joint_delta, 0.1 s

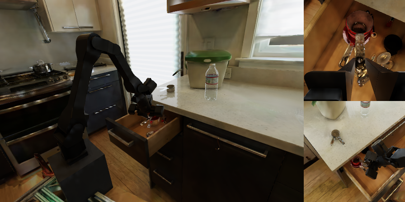R joints 4 118 54 0 -10 -20, 409 61 -61, 43 21 -88, 45 -89 1, 17. Camera -79 -473 351, 64 66 -40, 69 -72 -7

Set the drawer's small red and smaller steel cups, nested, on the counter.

R500487503489499500483
